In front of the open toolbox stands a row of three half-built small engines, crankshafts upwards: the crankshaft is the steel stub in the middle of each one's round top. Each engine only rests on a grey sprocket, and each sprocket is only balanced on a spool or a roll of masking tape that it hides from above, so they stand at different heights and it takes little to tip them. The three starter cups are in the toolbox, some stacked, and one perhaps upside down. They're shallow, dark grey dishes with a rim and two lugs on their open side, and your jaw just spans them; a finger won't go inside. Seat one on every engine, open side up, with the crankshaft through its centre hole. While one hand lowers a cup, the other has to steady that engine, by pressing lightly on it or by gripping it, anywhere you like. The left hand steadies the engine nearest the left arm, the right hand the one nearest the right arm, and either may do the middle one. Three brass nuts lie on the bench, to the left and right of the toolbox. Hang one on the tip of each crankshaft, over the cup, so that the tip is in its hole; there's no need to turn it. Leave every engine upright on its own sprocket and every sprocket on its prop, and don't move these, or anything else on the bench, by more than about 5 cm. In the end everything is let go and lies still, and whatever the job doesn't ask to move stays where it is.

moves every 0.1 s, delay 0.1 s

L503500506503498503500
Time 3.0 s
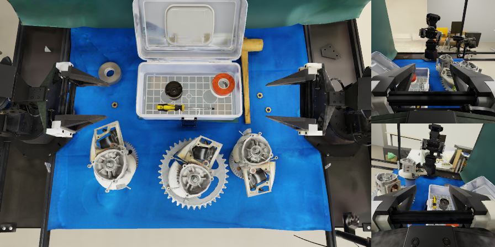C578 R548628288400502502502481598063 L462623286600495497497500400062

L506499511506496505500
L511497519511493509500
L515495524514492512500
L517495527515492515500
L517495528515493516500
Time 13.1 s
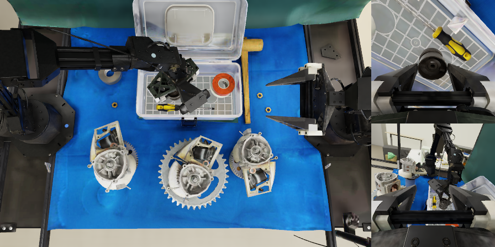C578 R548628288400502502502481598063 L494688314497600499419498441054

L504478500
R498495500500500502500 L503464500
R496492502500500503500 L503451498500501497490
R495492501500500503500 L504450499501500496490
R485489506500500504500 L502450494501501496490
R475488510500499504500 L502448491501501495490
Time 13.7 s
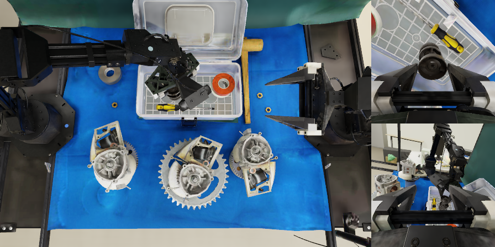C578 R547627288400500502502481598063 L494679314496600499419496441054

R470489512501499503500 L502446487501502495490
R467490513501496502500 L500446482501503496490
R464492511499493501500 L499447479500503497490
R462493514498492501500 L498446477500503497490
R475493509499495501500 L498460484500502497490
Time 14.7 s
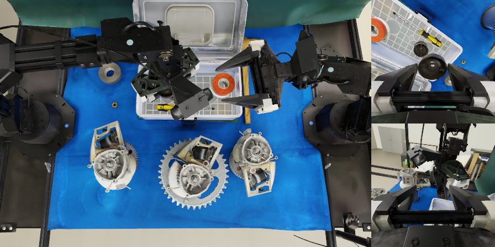C578 R521626297401500483483490598063 L491649301494600499416495445054

R479493507497489498500 L495456482500503497490
R478493510497489498500 L494453480500503497490
R476493511498487497500 L495457480500503496490
R473492510498484496500 L495461482500503496490
R482493509499489497500 L496470489500502495490
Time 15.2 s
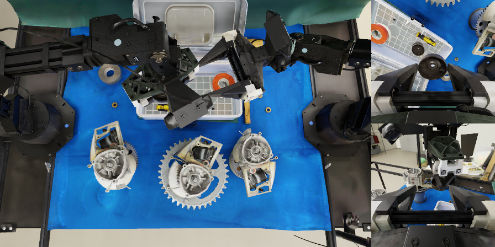C578 R511626300406504465465497594063 L490637295494600499415494448054

R484493504500491498500 L497478493500502496490
R484492500501492498500 L497483496500501496490
R484492499501493499500 L497485497500501497490
R487493497501497500500 L498486496500501497490
R490493495 L498486497500501496490
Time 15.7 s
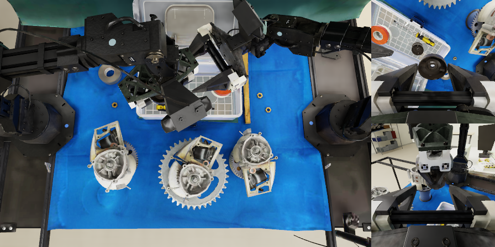C578 R503628302413510452452501588063 L490634293494600500414495449054

R491493494 L498487496500501496490
R493491495500500503500 L498488497500501497490
R495493497500501503500 L497488496500501497490
R496493498501501503500 L498487496500501496490
R497495498501501503500 L498488496500501496490
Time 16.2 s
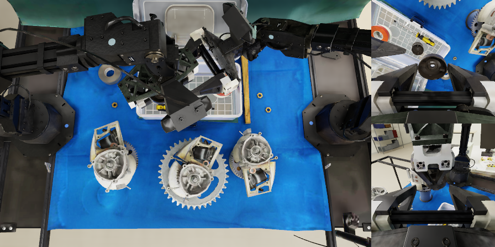C578 R499630300413511451451502587063 L490634293494600500414495449054

R497495498501501503500 L497488496500501497490
R499492498500501503500 L498487497500501496490
R500491499 L497486497500501497490
R501489500501501503500 L497486496500501497490
R501490500 L498487497500501496490
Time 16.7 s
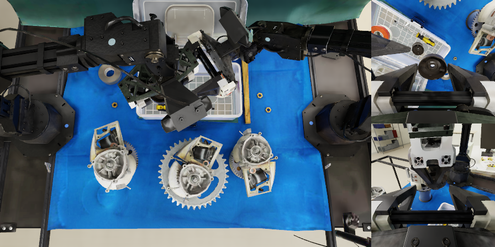C578 R498632299413510451451502587063 L490634293494600500414495449054

R501489500 L498488496500501497490
R501489499 L498487497500501496490
R501489499 L497487497500501497490
R501490500 L497488496500501497490
R501489499 L497487496500501497490
R501488498501501503500 L498486497500501496490
R501489500 L498487497500501496490
R501490499 L498487497500501496490
R501490499 L497488496500501497490
R501489499 L497488497500501497490
R501490499 L497487496500501497490
R501490499 L497487496500501497490
R502489499 L498488497500501497490
R502489499 L498488497500501496490
R501489499 L498487497500501496490
R501488499 L497488497500501497490
R501489498 L497487497500501497490
R501489498 L497487496500501497490
R501489500 L497487496500501497490
R501489499 L498487497500501496490
R502489499 L498487497500501496490
R502489499 L497488496500501497490
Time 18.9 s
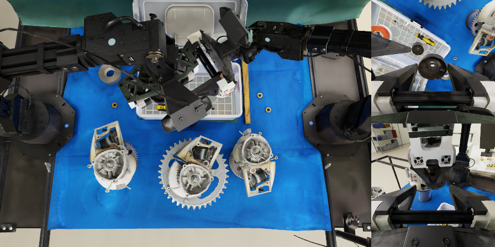C578 R498632299413510452451502587063 L490634293494600500415495448054

R502489499 L497488497500501497490
R502489499 L497487496500501497490
R502490499 L498487498500501496490
R501489499 L497487496500501497490
R502490499 L498488496500501496490
R502490499 L497488497500501497490
R501491500 L497488496500501497490
R502490499 L497488496500501497490
R502490499 L497488497500501497490
R502489499 L497488497500501497490
R502490499 L498487496500501496490
R502490499 L498487496500501496490
R502490499 L497487496500501497490
R502490498 L497487496500501497490
R502490498 L497487497500501497490
R502492499 L497486496500502496490
R501494499 L497487497500501497490
R501493499 L498487496500501496490
R501493499 L498488497500501497490
R501494499 L497487496500501497490
R501492499 L497488496500501497490
R501493500 L498488497500501497490
R501493499 L498488497500501496490
R501493500 L498487497500501496490
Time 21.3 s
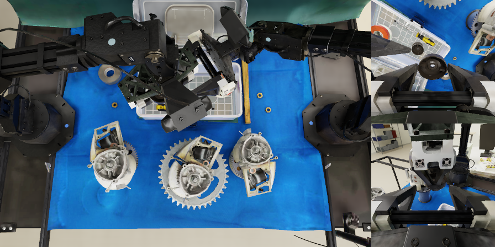C578 R498631299413510452452501588063 L490634293494600500415495448054

R502495500 L497488496500502497490
R501497500 L497487497500501497490
R500498499 L497487497500501497490
L497487496500501497490
L497488497500501497490
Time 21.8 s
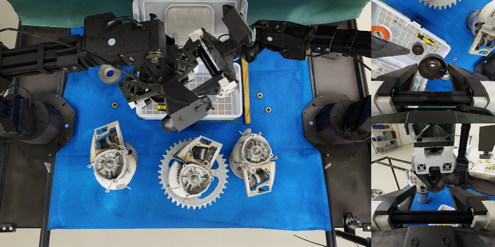C578 R498629299413509452452500588063 L490634293494600500415495448054

L498488497500501497490
L498488496500501497490
L497488496500501497490
L498487496500501496490
L498487496500502496490
L497489496500502497490
L497487497500501497490
L498487496500501497490
L498487496500501496490
L498488496500501497490
L498488497500501497490
L497487497500501497490
L497487497500501497490
L498488497500501497490
L498488496500501496490
L498488497500501496490
L497488496500501497490
L497488497500501497490
L497488497500501497490
L497488496500501497490
L497488497500501497490
L497486496500501497490
L497488497500501497490
L497487497500501497490
R495505501 L498487497500501496490
R490509500 L498487497500501496490
R484513497 L497487496500501497490
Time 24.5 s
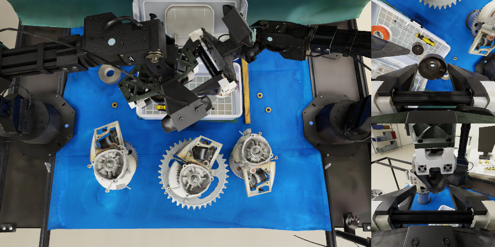C578 R498630299412509452452500588063 L490634293494600500415495448054

R481510496 L497488496500501497490
R485506496 L497487496500501497490
R487502495 L498487496500502496490
R487501495 L498487497500501496490
R487500494 L498487497500501496490
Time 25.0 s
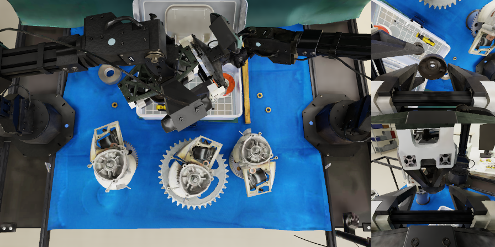C578 R493634298413509452452501588063 L490634293494600500415495448054

R489500495 L497488496500502497490
R490501496 L497487496500501497490
R490500495 L497487496500501497490
R490501495 L498486497500501496490
R490499494 L498487496500501496490
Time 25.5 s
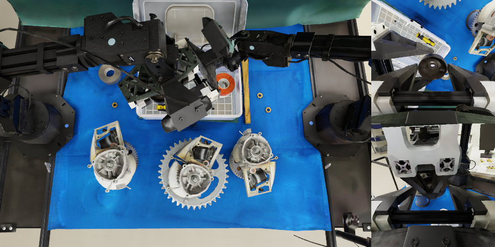C578 R489634296412509452452501588063 L490634293494600500415495448054

R492499496 L498487496500501496490
R495499499 L497487496500501497490
R496498498 L497488496500501497490
R497498499 L497487497500501497490
R497498500 L498487497500501496490
R497499499 L498487497500501496490
R497498499 L497488496500502497490
R497498500 L497488496500501497490
R497499499 L497487496500501497490
R497499499 L497487496500502497490
R497499498 L497488496500501497490
R498499499 L498488496500501497490
R497498499 L498488496500502497490
R498499499 L497486496500501496490
R497499499 L497487496500501497490
R498499499500499501460 L497488496500502497490
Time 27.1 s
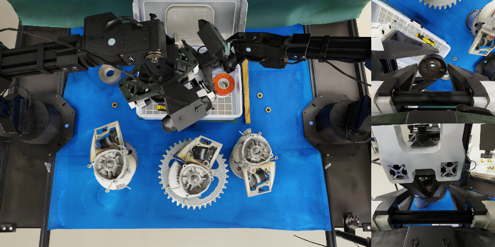C578 R487634295412509452452501588063 L490634293494600500415495448054

R497499499500499501460 L498488497500501496490
R498498499500499501460 L498488496500501497490
R497498499500499501460 L497488497500501497490
R498499499501499500460 L497487496500502497490
R497498499 L498487496500502496514
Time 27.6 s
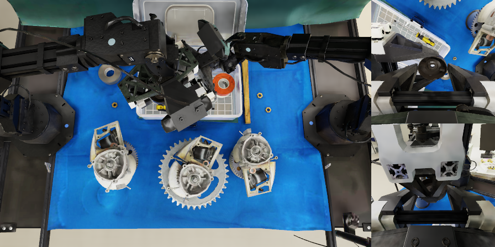C578 R487634295413509452452501588053 L490634293494600500415495448054

R497498499 L497488497500501497510
R498498500 L498487497500502496509
R498498500 L497487497500501497500
R498499499 L497487497500502497500
R498498499 L498488497500502497500
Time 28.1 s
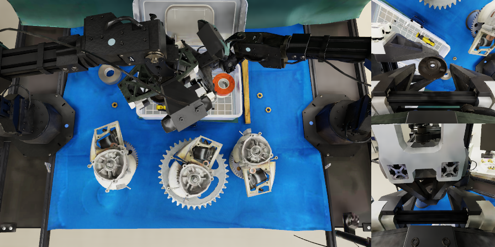C578 R487634295413509452452500588053 L490634293494600500415495448062

R497498500 L498488497500501496500
R498499500 L497482496500501497500
R498498500 L496476496500502497500
R498492499502504500490 L487467491500502497500
R497485499504508499490 L479463486500502497500
R498485497504506499490 L482468487500501496500
R499481491504507499490 L477473482498501495500
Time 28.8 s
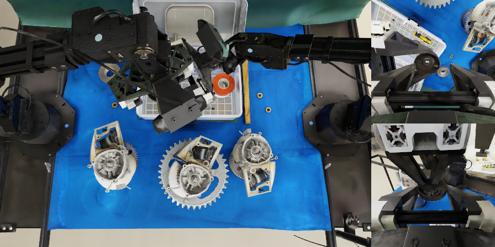C578 R486633296410512457457498590053 L486627291494600500415495448062

R497479486506510498490 L471477477497500494500
R497475483507511497490 L467479476497500495500
R495480476506511497490 L467484472494500493500
R493483473506513496490 L467489470491499492500
R492483469506513497490 L467491470489498491500
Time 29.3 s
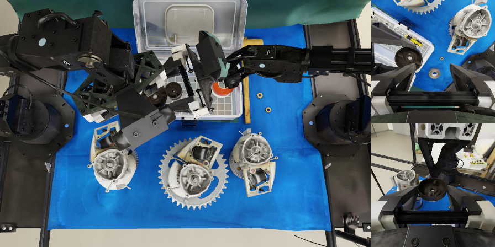C578 R485627289406521474472493596053 L475621282500600495416497447062

R491482467506513498490 L468500470489497491500
R491483467506513498490 L469507470489498491500
R490485468505514499490 L471513471489498491500
R490488468505515499490 L473518473489498491460
R488493465505516499490 L475522475489497491460
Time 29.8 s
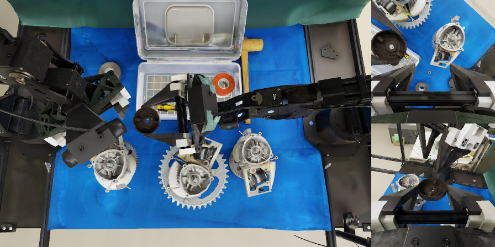C578 R482623275404527496492486599053 L462624270513597479419498442056

R489495471504514499490 L479521478490498493460
R489494468504516501490 L482524481493499495470
R488493465504520503490 L484527483496500497482
R491493477503514503490 L489519487
R492491474503513505490 L494515491
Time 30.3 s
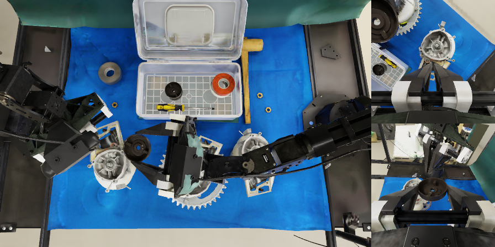C578 R478624261407529522517481597053 L455635263521593470421499439000

R490491476503518507490 L496518495
R490491471502521509490 L497512496
R492490465501520511490 L498505496
R493490470499520513490 L498499496
R493489475497520514490 L499498496
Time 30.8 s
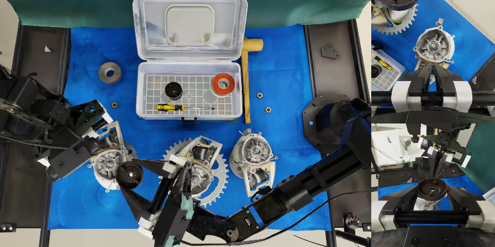C578 R474625249414522547544482588053 L453641262521593470421499439000

R494491481495520515490 L499499497
R496493486494519516490 L499498497
R493499498496514512490 L499498497
R490499508498509509490 L499499497
R490496511500505507490 L498499497
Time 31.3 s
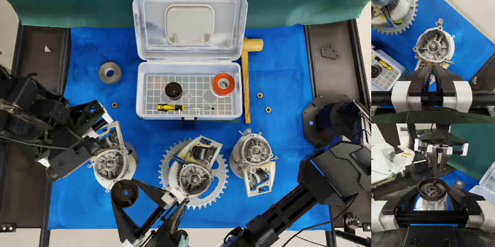C578 R472629241427514567567496574053 L453641262522593470421499439000

R492496513501504506490 L498499497
R493494512501502506490 L499498497
R495495509501501505490 L500498497
R496493506502501504490 L499498497
R498497505502501503490 L498499497
